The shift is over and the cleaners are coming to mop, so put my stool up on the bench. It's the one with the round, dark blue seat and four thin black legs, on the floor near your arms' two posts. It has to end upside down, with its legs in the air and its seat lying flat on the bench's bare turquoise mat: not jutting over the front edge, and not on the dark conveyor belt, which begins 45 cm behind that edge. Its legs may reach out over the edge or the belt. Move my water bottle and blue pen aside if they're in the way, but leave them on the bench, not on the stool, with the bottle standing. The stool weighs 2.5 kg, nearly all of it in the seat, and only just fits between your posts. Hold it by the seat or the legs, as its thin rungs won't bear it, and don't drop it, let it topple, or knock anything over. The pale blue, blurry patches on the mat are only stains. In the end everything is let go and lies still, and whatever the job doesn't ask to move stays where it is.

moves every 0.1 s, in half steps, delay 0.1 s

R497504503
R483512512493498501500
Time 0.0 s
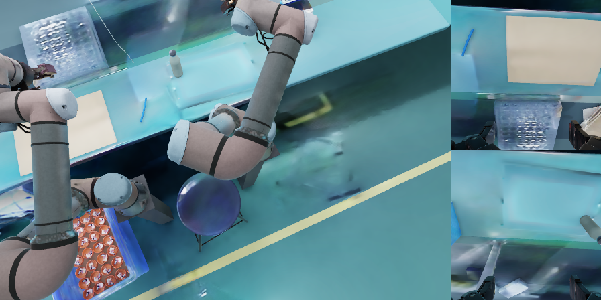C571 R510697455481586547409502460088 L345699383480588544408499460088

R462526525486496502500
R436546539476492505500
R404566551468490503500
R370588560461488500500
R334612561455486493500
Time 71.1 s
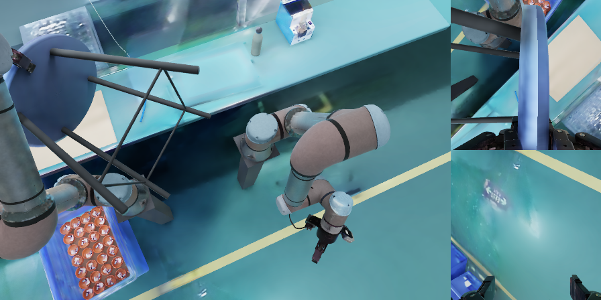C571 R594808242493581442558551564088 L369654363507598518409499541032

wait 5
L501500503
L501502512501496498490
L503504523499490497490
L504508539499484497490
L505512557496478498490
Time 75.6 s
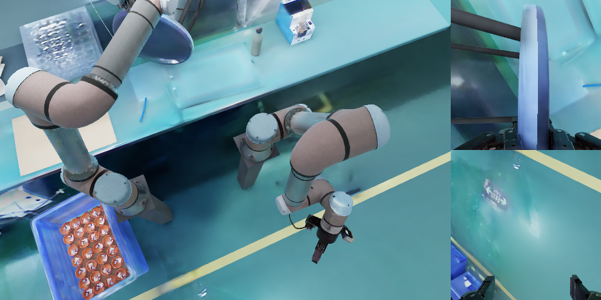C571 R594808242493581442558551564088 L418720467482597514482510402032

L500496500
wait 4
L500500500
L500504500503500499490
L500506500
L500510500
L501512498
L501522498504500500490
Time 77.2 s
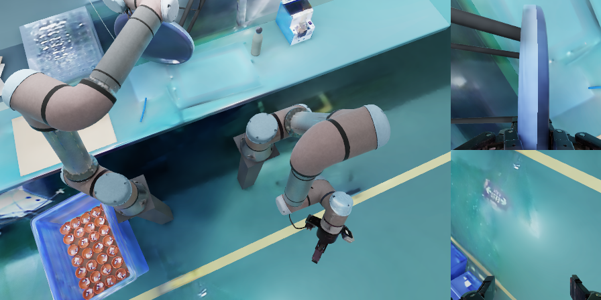C571 R594808242493581442558551564088 L419724467483597518482515403032

L500518496505496498490
L498512495504494500490
L499508493504492500490
L500508491503492499490
L498508490503492499490
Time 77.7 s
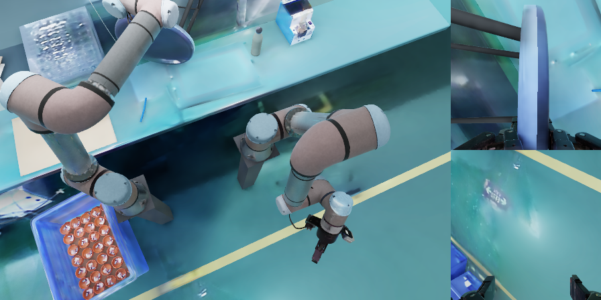C571 R594808242493581442558551564088 L419725467483596520485518403032

L499508488503492499490
L499508488503490499490
L499508488503490499490
L499508487503490499490
L499508487504488502490
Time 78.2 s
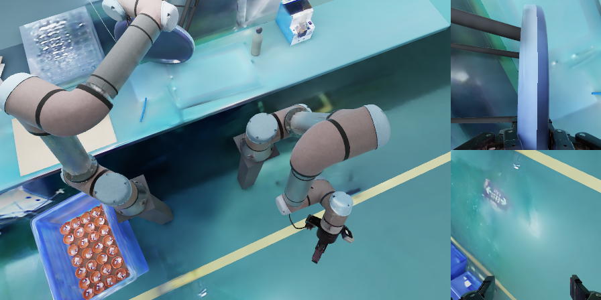C571 R594808242493581442558551564088 L419725465483596521489519403032

L500508485504488502490
L498510484504488502490
L499510482504486500490
L499510482504484500490
L503510475509478500490
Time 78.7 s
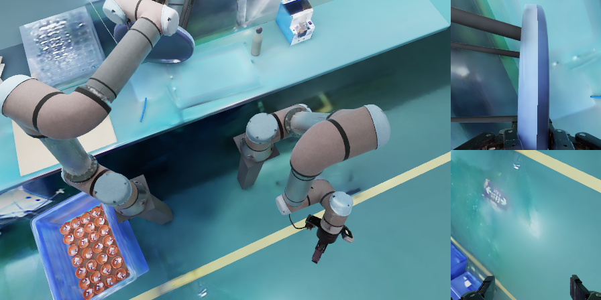C571 R594808242493581442558551564088 L419726463481596523496522403032

L505512469511472500490
L508514462513464501490
L512514459514460502490
L512514464512464503490
L515514463512464503490
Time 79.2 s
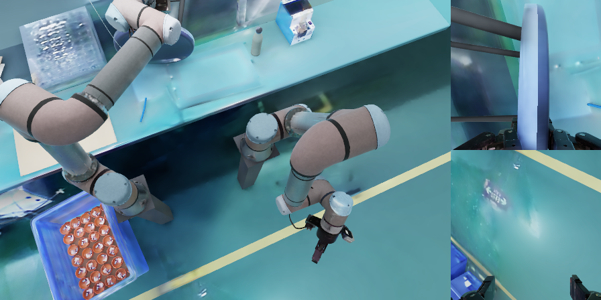C571 R594808242493581442558551564088 L420726458478594525510528404032

L518514464512462503490
L517514468512466503490
L521516468511464505490
L524516467511464505490
L524516471511466505490
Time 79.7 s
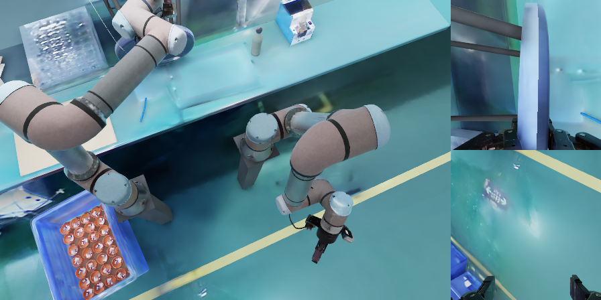C571 R594808242493581442558551564088 L423727453471592527529535411032

L527516470511466505490
L530518472512466508490
L529518474512466508490
L533518475511466509490
L536518479511466509490
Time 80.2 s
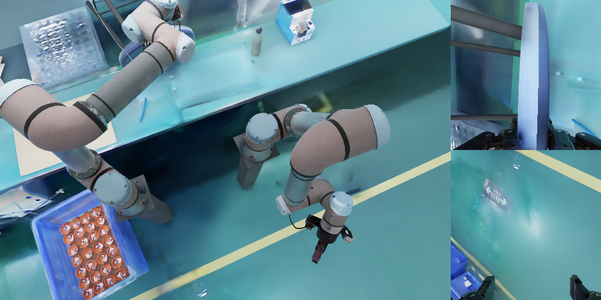C571 R594808242493581442558551564088 L427729449465590527542541419033

L537520482511466509490
L540520485511466509490
L540520485511466509490
L541520488510468511490
L534518489508474510490
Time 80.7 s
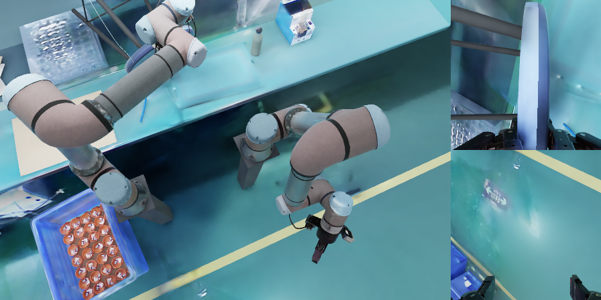C571 R594808242493581442558551564088 L434731446456586525555548431033

L535518492508474510490
L536520494508474510490
L537520495508474510490
L535520496507476510490
L537520497506476511490
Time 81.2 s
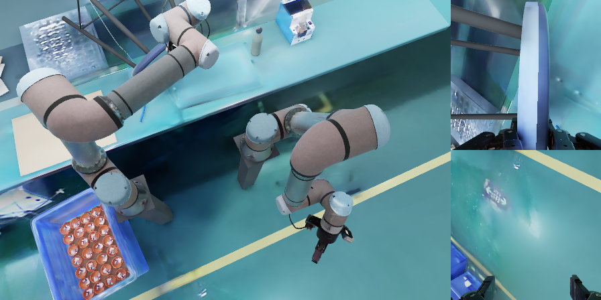C571 R594808242493581442558551564088 L440733445449583523561554442033

L536522499508476512490
L538522499508476512490
L539524500508476512490
L539524502507476514490
L540524503507478514490
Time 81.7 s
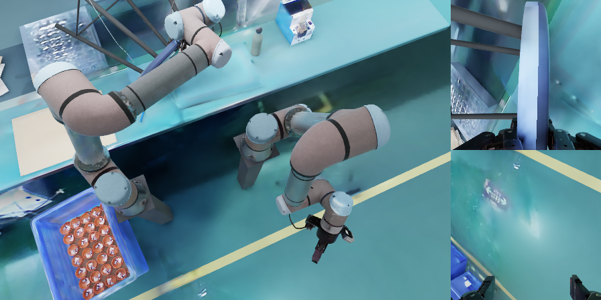C571 R594808242493581442558551564088 L445735445443580520565559451033

L540526503507478514490
L540526503507478514490
L531522503505482513490
L531524503505482513490
L531524505505484513490
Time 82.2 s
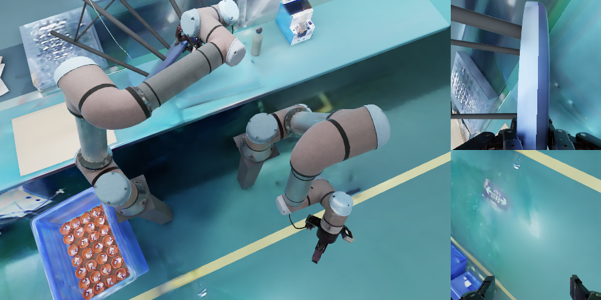C571 R594808242493581442558551564088 L452737446436575516566564461033

L535526505504484515490
L537528506506482516490
L535528505504484515490
L535530505506484516490
L535530505505486518490
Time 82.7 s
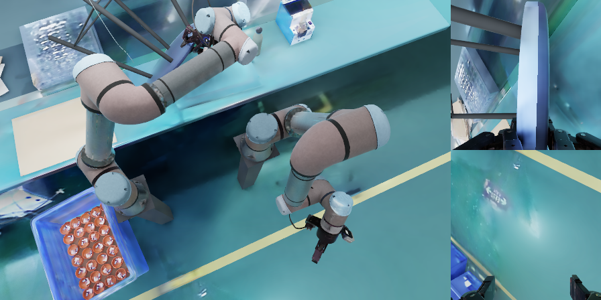C571 R594808242493581442558551564088 L457740447430571512565570469033

L535532505505486518490
L535534505505486518490
L535534505505486518490
L529530504504490515490
L525532503502492514540
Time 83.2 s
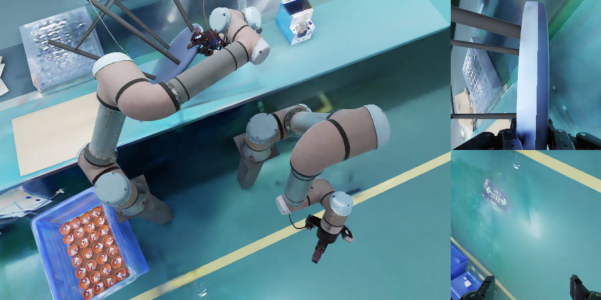C571 R594808242493581442558551564088 L464745448424564509561576477034

L524536500501494513540
L525540498501494512540
L525544498501494512540
L526546496501494512540
L526546496501494512533
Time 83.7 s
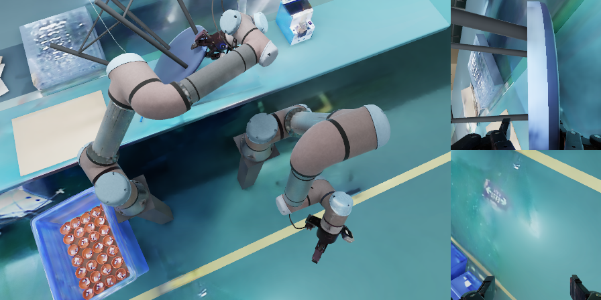C571 R594808242493581442558551564088 L468749448420560508557580481070

L521540496500496511518
L520542496499496508514
L519544493499498506510
L517548492
L515552491
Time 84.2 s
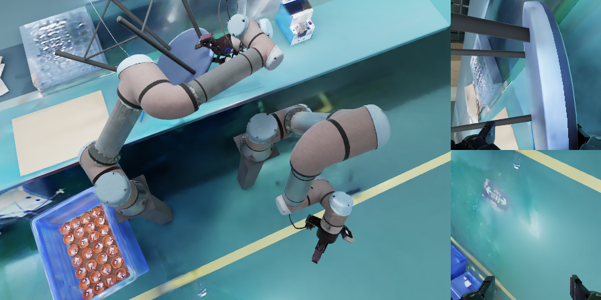C571 R594808242493581442558551564088 L471754448418557507555582482088

L515554491
L515556491
L515556491
L513550491
L511550490
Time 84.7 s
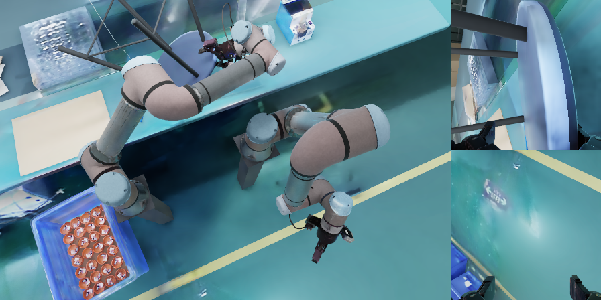C571 R594808242493581442558551564088 L474761447418557507555582483088

L511550490
L513552491
L513554491
L513554491
L513554491
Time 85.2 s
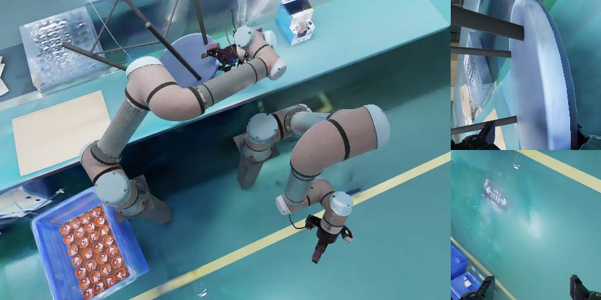C571 R594808242493581442558551564088 L477766447418557507555582483088

L514554489
L511550490
L511550490
L510552492
L509552491
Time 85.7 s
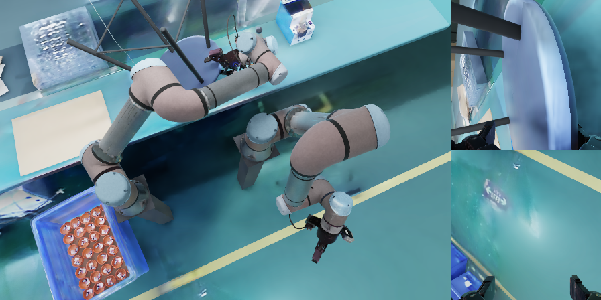C571 R594808242493581442558551564088 L479773446418557507555582483088

L508552493
L506550492
L506548492
L506546492
L503542493
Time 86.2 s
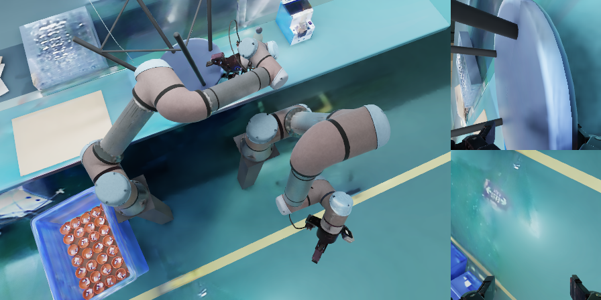C571 R594808242493581442558551564088 L481779445418557507555582483088

L503540493
L503536493
L501530494
L501528494
L499526493
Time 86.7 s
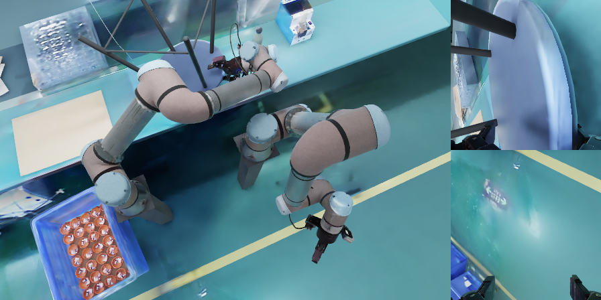C571 R594808242493581442558551564088 L482783445418557507555582483088

L498526495
L498526495
L496524494
L496524494
L496522494
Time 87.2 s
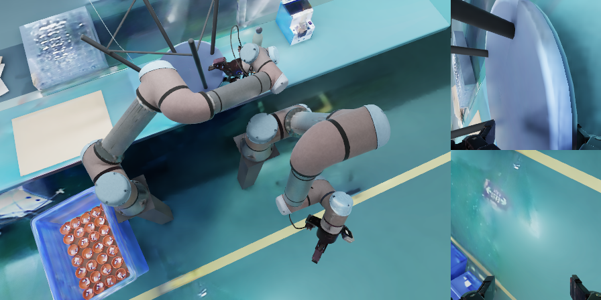C571 R594808242493581442558551564088 L483786445418557507555582483088

L496520494
L496520494
L496518494
L495518496
L495518496
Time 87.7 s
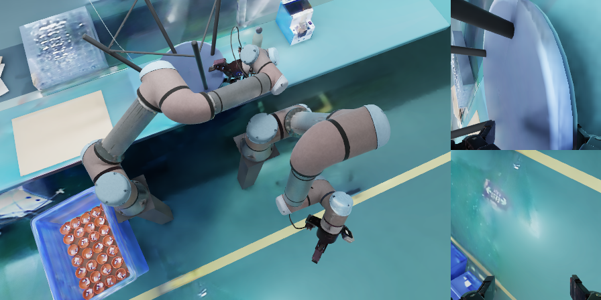C571 R594808242493581442558551564088 L483788444418557507555582483088

L495518496
L495518496
L496518494
L496518494
L496518494
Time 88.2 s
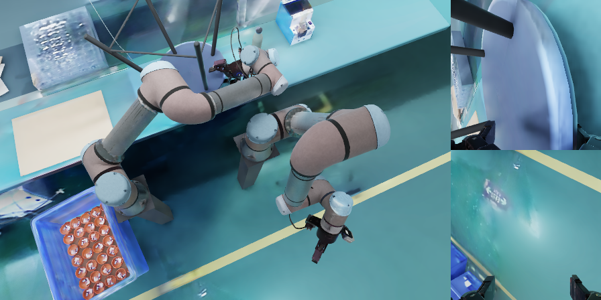C571 R594808242493581442558551564088 L484789444418557507555582483088

L496518494
L496516494
L495514496
L494512495
L494510495
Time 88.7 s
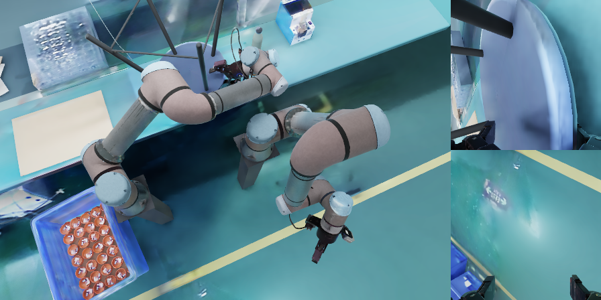C571 R594808242493581442558551564088 L484790444418557507555582483088

L494508495
L495506496
L496504498
hold
hold
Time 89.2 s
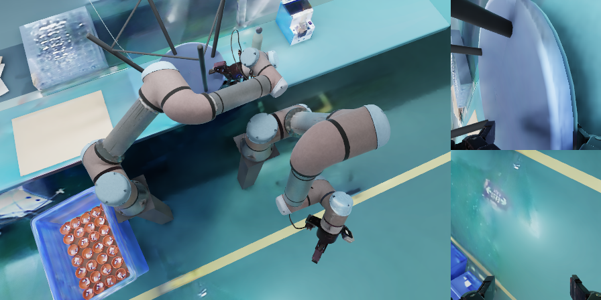C571 R594808242493581442558551564088 L483791444417556506554582482088

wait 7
L507498499499500497500
L515500496
L520500494498500495500
L521502492
L522504490
L522504490498500495500
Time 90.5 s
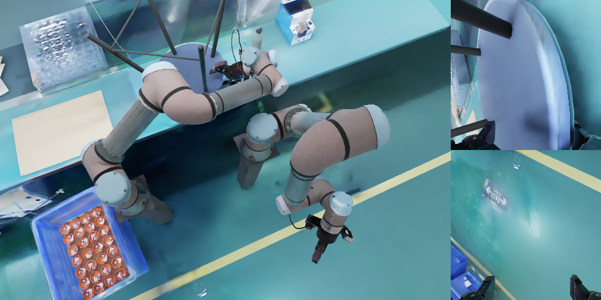C571 R594808242493581442558551564088 L485791444418557506555581482088

L522504490
L522504490
L522504490497500497500
L522504490
L525504489498500495500
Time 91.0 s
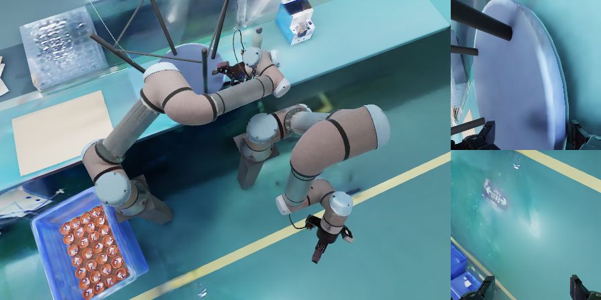C571 R594808242493581442558551564088 L488791443419559506557580481088

L530508487496500494500
L535504485496500494500
L541500483496500494500
L543496482498500495500
L546492481498500495500
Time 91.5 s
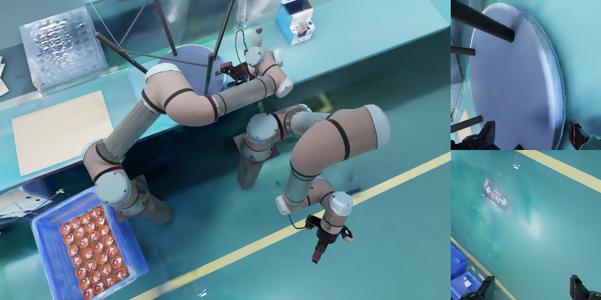C571 R594808242493581442558551564088 L492791441421561505560578480088

L545490483
L543490482498500495500
L533494486
L528488486
L525482487
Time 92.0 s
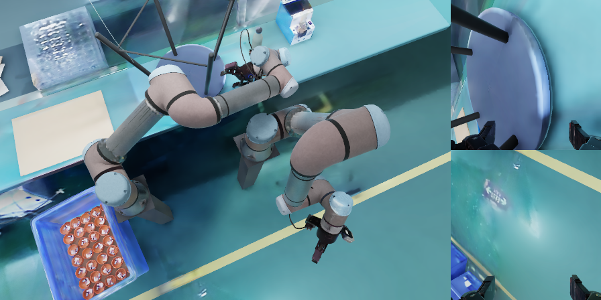C571 R594808242493581442558551564088 L499788439423564505562576480088

L527476488
L527472488
L530468487
L530468487
L530466487
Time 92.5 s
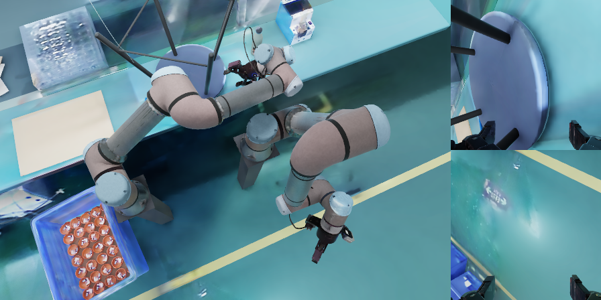C571 R594808242493581442558551564088 L502784438423564505562576480088

L525474489
L518482490
L510492492
L507498494
L504502495
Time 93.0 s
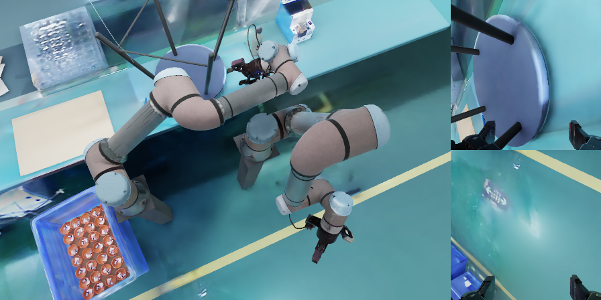C571 R594808242493581442558551564088 L505780437423564505562576480088

L502504496
L502506496
L502506496
L501506498
L501504498
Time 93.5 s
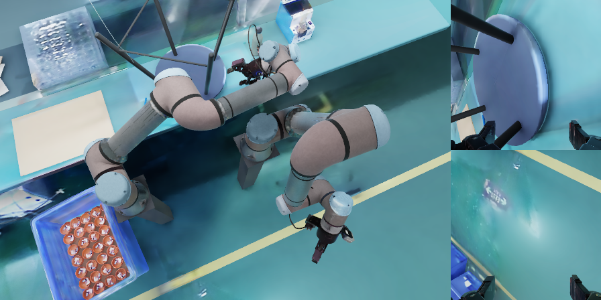C571 R594808242493581442558551564088 L506780436423564504562576480088

hold
hold
hold
hold
hold
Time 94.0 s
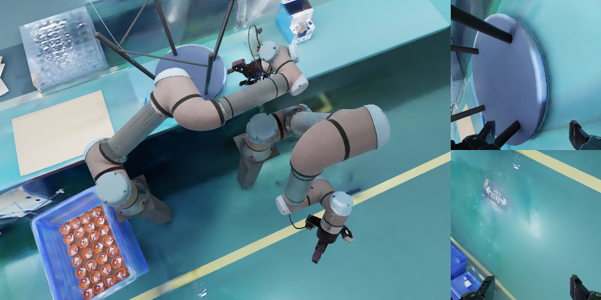C571 R594808242493581442558551564088 L506780436423564504562576480088

hold
hold
hold
hold
hold
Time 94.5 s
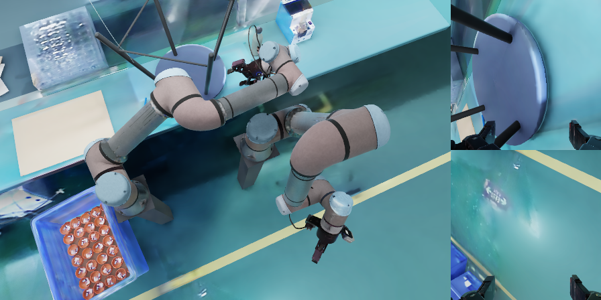C571 R594808242493581442558551564088 L506780436423564504562576480088

hold
hold
hold
hold
hold
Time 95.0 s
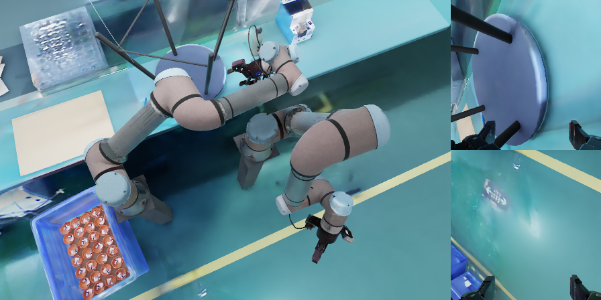C571 R594808242493581442558551564088 L506780436423564504562576480088

done
